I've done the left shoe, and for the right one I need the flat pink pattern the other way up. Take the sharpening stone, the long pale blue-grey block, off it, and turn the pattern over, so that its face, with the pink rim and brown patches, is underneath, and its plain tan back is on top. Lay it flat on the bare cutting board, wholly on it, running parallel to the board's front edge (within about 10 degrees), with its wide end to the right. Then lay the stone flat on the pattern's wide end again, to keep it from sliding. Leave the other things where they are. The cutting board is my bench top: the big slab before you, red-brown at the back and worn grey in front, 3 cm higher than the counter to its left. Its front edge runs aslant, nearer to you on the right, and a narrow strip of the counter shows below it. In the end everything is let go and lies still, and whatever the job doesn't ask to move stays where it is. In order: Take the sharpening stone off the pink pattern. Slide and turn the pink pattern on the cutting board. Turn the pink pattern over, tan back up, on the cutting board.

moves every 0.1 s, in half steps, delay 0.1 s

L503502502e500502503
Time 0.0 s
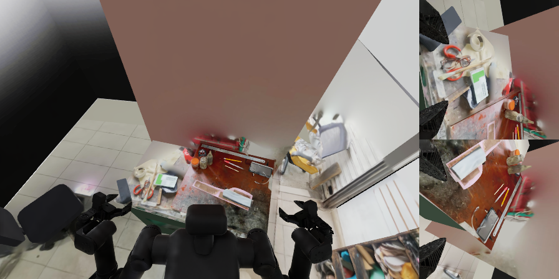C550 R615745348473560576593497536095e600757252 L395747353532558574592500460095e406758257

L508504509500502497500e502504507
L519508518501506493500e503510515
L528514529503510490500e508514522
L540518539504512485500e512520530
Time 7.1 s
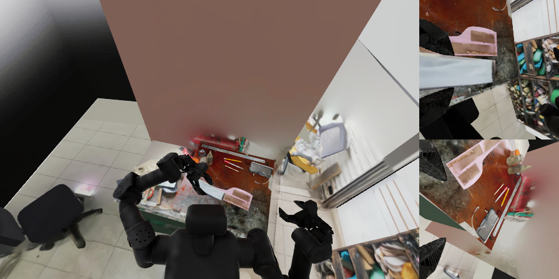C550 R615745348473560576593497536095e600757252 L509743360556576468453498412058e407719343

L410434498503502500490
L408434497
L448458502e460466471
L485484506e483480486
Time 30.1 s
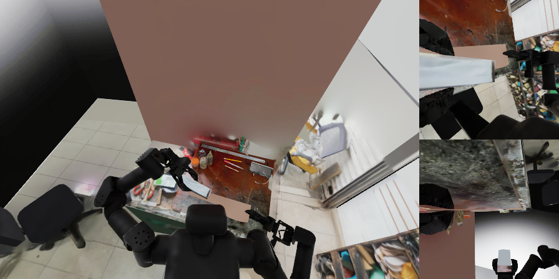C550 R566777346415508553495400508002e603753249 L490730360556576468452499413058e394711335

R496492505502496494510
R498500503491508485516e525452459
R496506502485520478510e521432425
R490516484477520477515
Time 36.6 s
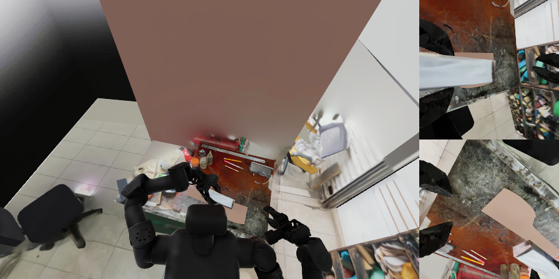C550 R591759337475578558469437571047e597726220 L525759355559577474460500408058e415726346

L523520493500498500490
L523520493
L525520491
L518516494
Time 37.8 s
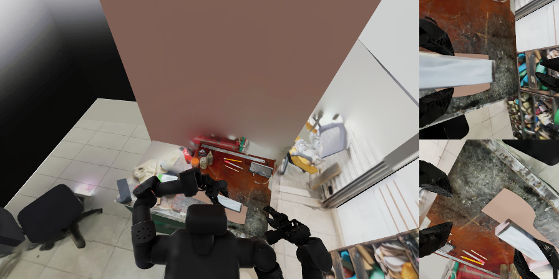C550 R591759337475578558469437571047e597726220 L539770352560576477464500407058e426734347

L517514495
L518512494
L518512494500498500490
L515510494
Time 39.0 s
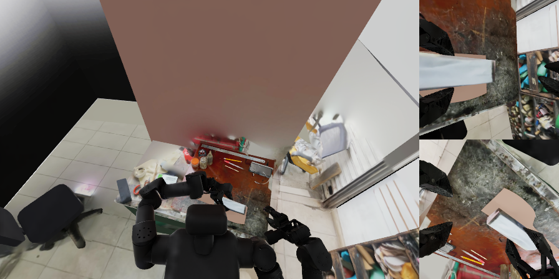C550 R591759337475578558469437571047e597726220 L545776351560577478465500406058e432737347

L509504495
L508504496
L508502496500498500490e500492503
L508502496e499492504
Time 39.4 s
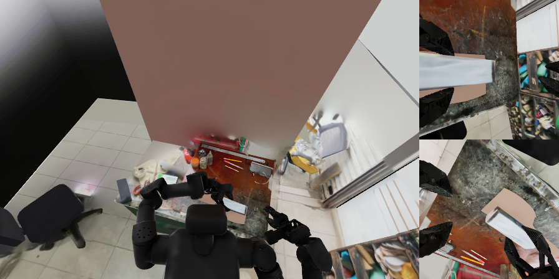C550 R591759337475578558469437571047e597726220 L547777351560577478466500406058e433737347

L504502498
L506502499
L507502498
L507502498
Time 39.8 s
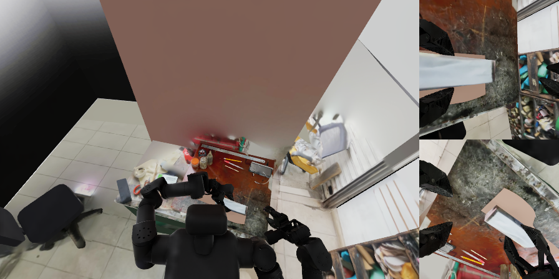C550 R591759337475578558469437571047e597726220 L547778351560577478467499406058e433737347

L508502496
L508502496
L507502495
L507502495
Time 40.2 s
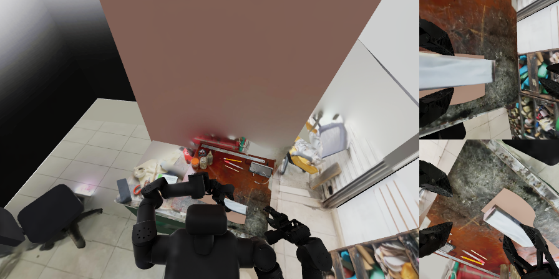C550 R591759337475578558469437571047e597726220 L548778351560577478467500406058e434737347

L505502497
L504502498
L502500497
L504500495
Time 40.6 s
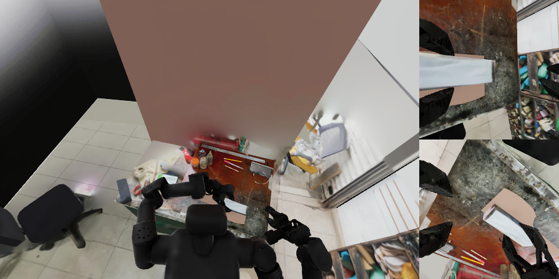C550 R591759337475578558469437571047e597726220 L548779351560577478467500406058e434737347

L504500495
L502500497
L502500497
L502500497
L502500497
L502500497
L502498497
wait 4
L500512500
L500524500
L498532499
L499530502498498499490
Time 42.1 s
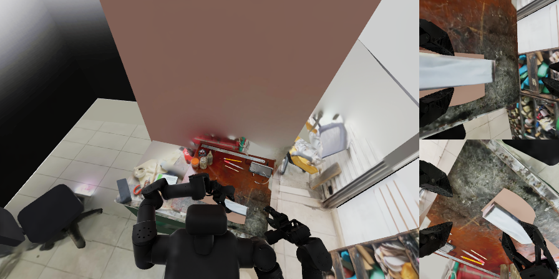C550 R591759337475578558469437571047e597726220 L549780350561576478466500406058e434738347

L499522502
L496518502
L497512500
L499512502
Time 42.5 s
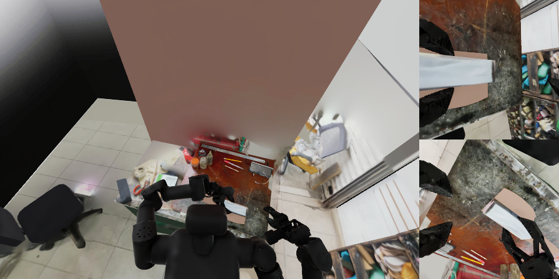C550 R591759337475578558469437571047e597726220 L549785350561576478466500406058e433740345

L499508502500500500525
L499504502500500500525
L497504500502500501522
L496506502500500503511
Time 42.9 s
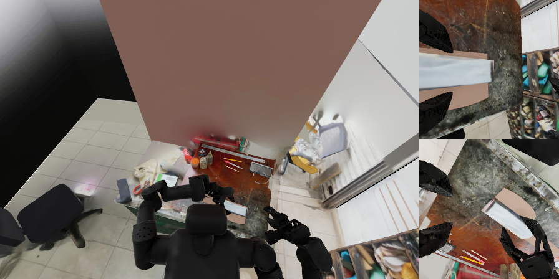C550 R591759337475578558469437571047e597726220 L550785350562576478466500406075e433740345

L496506502
L496506502
L496506499
L496506499
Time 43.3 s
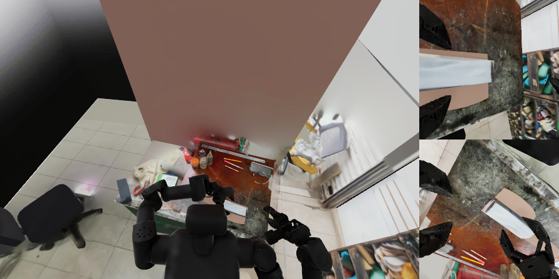C550 R591759337475578558469437571047e597726220 L550785350561576478466500406082e433740345

L493480502
L489454504
L480434512
L468430515
L449432523
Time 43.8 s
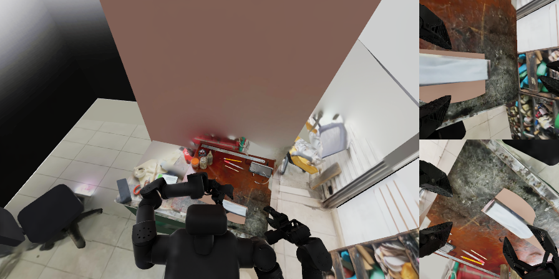C550 R591759337475578558469437571047e597726220 L546776350561576477466499406082e432736347

L438432527
L434432532
L435432530
L434432529
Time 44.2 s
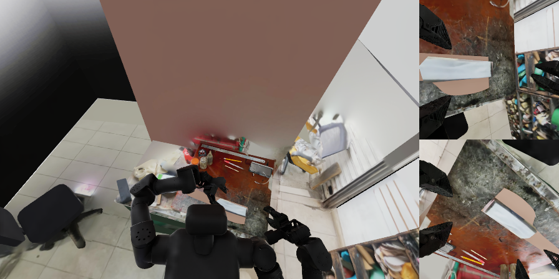C550 R591759337475578558469437571047e597726220 L536764354561576477465499406082e424729348

L434432529
L461460520
L489486511
hold
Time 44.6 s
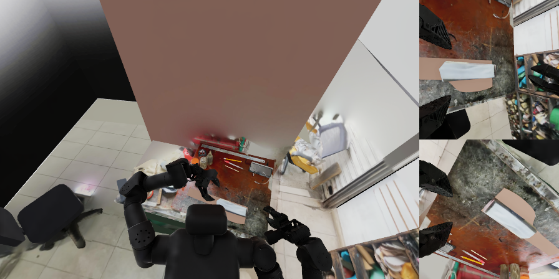C550 R591759337475578558469437571047e597726220 L524752359561576478466500406082e415722347

hold
hold
hold
hold
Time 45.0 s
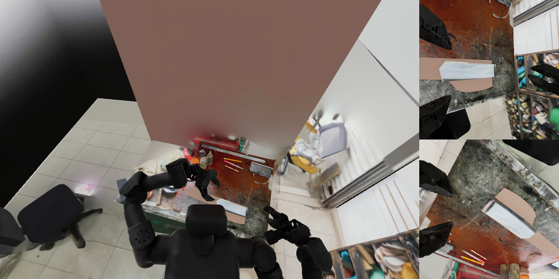C550 R591759337475578558469437571047e597726220 L524752359561576478466500406082e415722347

hold
hold
hold
hold
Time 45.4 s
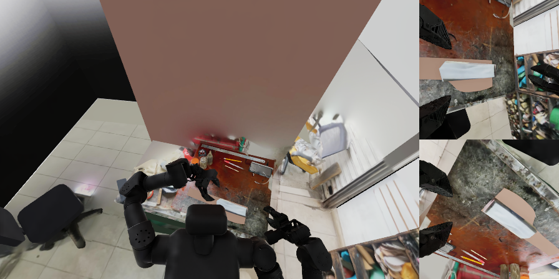C550 R591759337475578558469437571047e597726220 L524752359561576478466500406082e415722347

hold
hold
hold
hold
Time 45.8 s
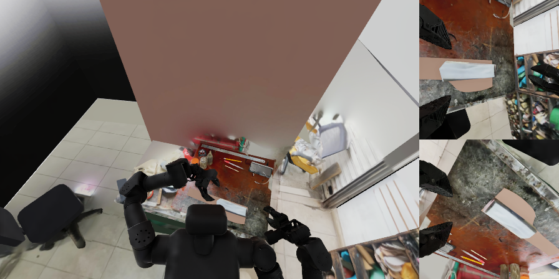C550 R591759337475578558469437571047e597726220 L524752359561576478466500406082e415722347

done
